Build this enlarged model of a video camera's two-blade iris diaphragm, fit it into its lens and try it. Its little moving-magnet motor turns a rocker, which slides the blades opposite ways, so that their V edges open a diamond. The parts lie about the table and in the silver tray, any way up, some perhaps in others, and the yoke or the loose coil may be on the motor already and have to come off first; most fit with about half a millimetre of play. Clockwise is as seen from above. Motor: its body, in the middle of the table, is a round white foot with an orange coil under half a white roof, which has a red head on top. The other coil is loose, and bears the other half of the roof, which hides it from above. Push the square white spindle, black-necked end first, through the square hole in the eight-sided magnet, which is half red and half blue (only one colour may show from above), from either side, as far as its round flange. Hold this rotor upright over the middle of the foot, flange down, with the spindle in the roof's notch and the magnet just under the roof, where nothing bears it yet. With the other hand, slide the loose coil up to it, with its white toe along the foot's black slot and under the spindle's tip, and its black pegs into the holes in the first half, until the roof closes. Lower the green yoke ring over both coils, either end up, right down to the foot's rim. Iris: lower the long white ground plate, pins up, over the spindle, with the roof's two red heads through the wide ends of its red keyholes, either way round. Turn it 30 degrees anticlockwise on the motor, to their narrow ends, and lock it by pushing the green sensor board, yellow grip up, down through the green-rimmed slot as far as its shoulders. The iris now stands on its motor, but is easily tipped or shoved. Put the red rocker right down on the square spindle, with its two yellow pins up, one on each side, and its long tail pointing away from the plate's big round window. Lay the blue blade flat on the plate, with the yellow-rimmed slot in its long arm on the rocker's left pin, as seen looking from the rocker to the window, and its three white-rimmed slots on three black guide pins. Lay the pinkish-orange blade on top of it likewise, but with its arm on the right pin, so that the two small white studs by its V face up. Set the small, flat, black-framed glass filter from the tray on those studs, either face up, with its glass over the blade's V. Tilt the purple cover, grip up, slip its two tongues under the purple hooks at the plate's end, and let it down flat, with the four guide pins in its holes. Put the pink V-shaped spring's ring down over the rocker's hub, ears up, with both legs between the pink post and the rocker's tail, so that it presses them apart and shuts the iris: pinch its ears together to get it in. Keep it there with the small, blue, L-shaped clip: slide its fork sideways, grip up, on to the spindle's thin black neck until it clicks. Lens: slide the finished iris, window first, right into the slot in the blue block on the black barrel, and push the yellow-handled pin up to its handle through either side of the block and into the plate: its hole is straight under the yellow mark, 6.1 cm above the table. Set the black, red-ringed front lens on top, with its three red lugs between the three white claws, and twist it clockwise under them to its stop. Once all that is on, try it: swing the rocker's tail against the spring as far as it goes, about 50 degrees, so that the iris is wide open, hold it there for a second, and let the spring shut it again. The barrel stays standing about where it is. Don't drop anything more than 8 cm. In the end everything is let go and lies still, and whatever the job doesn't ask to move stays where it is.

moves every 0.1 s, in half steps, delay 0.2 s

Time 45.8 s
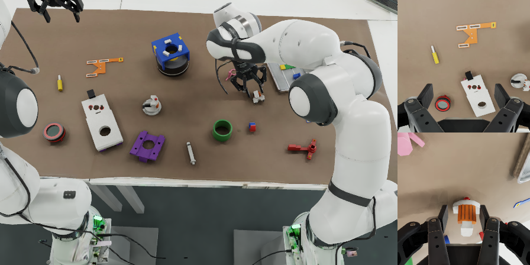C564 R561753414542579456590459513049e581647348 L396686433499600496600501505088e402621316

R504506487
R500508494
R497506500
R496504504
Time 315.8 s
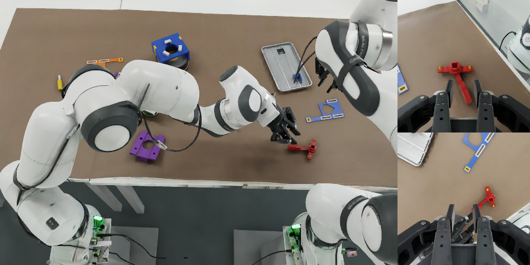C564 R603701386500600501569500428030e595622266 L590740360572563471459505409034e451646333

L548524517499494499500
L541524518499494499500
L537522520
L535524518
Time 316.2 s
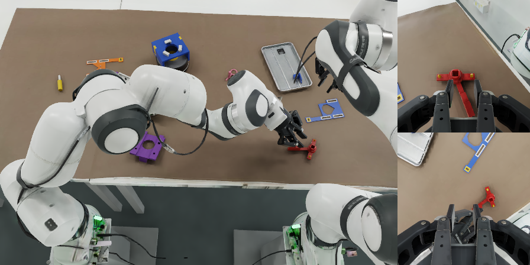C564 R603701386500600501569500428030e595622266 L595742358572562470459505409034e455651334

L535524518
L534524517500494500500
L534526517500494500500
L530522518500494500500
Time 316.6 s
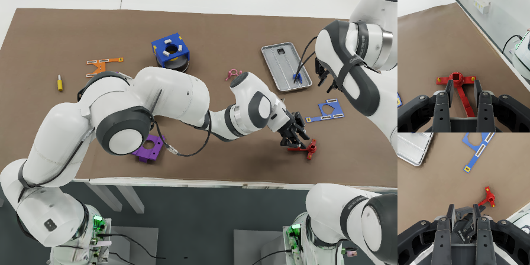C564 R603701386500600501569500428030e595622266 L598744358573562470459505409034e456653334

L525520520500494500500
L523516523500494500500
L518514524500494500500
L517514523500494500500
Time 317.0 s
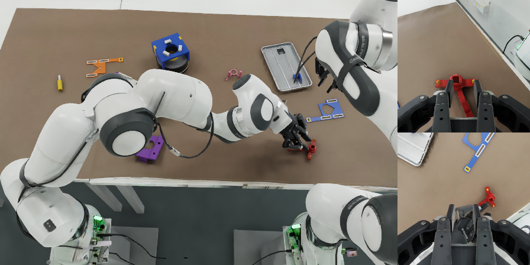C564 R603701386500600501569500428030e595622266 L600745357573562470459505409034e458655334

L517514523500494500500
L516514518
L513510513
L508504506
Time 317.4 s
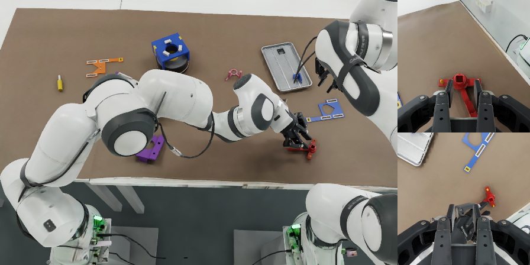C564 R603701386500600501569500428030e595622266 L601746359573562472460505408034e459656334

L504498499
L501494496
L499494496
L496496496
